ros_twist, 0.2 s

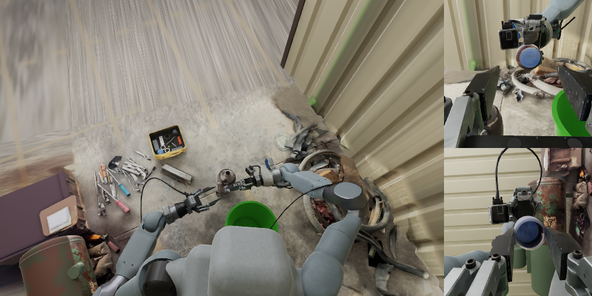R 372 44 386, -34 94 0, 0 0 -100, 32. L 344 98 387, 50 -87 0, -87 -50 0, 57. Camera 20 58 1591, 42 2 -91, 8 -100 1

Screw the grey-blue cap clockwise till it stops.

right_twist: {linear: {x: -0.001, y: -0.001, z: -0.002}, angular: {x: 0.00, y: 0.00, z: 0.00}}
right_gripper: {position: 0.000}
left_twist: {linear: {x: -0.003, y: 0.000, z: -0.001}, angular: {x: 0.00, y: 0.00, z: 0.00}}
left_gripper: {position: 0.056}
